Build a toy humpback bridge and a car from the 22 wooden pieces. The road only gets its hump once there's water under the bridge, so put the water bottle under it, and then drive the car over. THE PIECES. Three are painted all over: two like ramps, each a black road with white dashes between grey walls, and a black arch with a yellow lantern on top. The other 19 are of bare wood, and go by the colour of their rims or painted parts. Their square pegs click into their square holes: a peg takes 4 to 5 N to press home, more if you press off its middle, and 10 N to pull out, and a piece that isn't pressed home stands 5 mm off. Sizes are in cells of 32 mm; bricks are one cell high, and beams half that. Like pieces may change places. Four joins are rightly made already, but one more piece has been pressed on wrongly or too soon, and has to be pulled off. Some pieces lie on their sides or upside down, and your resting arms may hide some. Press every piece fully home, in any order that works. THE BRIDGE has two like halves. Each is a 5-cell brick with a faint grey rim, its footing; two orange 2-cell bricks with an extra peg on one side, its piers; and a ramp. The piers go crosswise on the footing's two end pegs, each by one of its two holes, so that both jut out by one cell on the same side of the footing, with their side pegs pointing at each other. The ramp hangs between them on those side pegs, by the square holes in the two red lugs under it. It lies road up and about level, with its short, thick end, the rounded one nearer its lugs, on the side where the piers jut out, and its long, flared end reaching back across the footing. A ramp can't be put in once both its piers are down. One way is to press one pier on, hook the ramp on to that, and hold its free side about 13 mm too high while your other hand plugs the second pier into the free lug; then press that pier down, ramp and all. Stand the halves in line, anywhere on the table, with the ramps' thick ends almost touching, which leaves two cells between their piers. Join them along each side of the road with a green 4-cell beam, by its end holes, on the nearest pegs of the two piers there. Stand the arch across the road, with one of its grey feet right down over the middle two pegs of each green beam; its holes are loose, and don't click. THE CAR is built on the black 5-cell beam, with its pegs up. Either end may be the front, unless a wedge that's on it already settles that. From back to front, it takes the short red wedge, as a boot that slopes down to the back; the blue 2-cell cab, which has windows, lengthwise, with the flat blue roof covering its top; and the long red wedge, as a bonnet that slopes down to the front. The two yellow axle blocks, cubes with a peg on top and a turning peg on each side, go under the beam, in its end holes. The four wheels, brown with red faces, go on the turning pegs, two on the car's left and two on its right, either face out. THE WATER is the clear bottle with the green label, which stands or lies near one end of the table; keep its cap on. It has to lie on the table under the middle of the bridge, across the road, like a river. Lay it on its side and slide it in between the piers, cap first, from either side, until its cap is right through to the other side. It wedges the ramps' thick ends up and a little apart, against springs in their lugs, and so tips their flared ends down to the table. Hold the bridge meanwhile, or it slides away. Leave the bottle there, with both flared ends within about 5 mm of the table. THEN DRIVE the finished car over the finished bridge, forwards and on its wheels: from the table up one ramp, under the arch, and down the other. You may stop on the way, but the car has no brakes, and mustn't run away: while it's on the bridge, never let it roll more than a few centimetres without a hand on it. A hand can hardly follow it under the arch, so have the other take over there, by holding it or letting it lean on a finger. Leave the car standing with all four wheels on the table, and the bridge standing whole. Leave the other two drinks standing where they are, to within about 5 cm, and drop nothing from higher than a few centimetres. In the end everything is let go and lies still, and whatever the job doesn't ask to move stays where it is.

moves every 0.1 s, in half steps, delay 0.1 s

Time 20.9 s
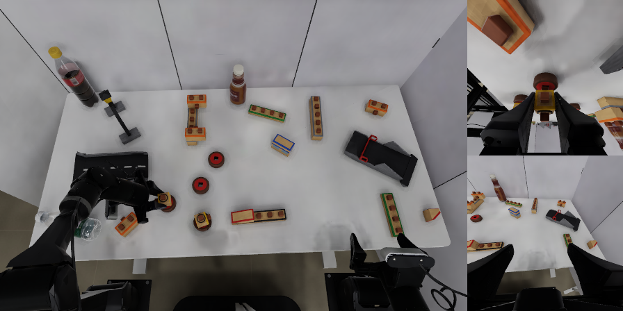C565 R585669281503550587600497498100 L452702311549587508483500598031

L498506501
L498506501
L498508501
L499510498
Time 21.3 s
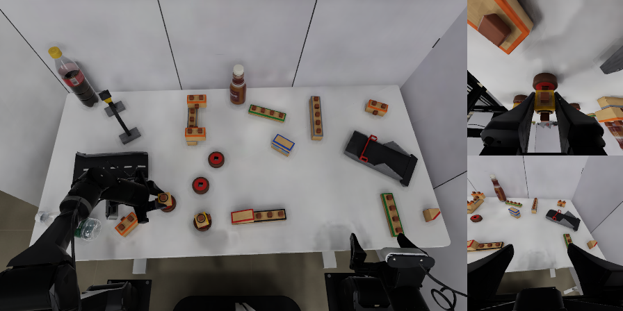C565 R585669281503550587600497498100 L452702311549587508483500599031

L499512498
L497512499
L497512497
L497512497
